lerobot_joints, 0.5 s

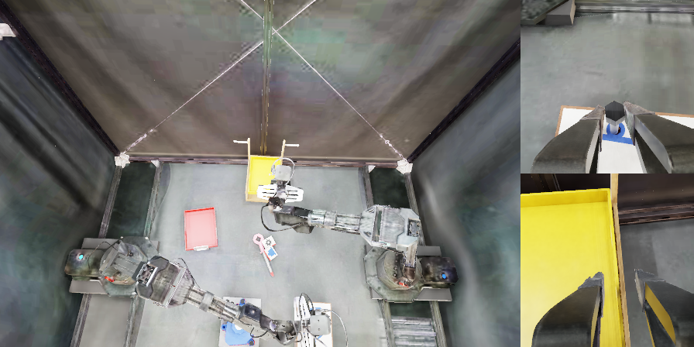R joints -16 21 6 -61 66 106, 292 -61 141, 81 -5 -58, -6 -100 1, 20. L joints -21 42 -20 61 29 -74, -163 -199 116, 11 -83 -55, -99 -13 -1, 12. Camera -167 16 1135, 44 0 -90, 2 -100 1
{"right_j1.pos": -15.8, "right_j2.pos": 21.3, "right_j3.pos": 5.5, "right_j4.pos": -61.5, "right_j5.pos": 66.1, "right_j6.pos": 106.3, "right_grip.pos": 27, "left_j1.pos": -20.5, "left_j2.pos": 42.0, "left_j3.pos": -19.5, "left_j4.pos": 61.2, "left_j5.pos": 28.7, "left_j6.pos": -74.0, "left_grip.pos": 17}

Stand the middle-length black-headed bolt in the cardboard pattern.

{"right_j1.pos": -15.8, "right_j2.pos": 21.3, "right_j3.pos": 5.5, "right_j4.pos": -61.5, "right_j5.pos": 66.1, "right_j6.pos": 106.3, "right_grip.pos": 28, "left_j1.pos": -20.6, "left_j2.pos": 43.1, "left_j3.pos": -19.0, "left_j4.pos": 63.8, "left_j5.pos": 28.2, "left_j6.pos": -77.2, "left_grip.pos": 0}
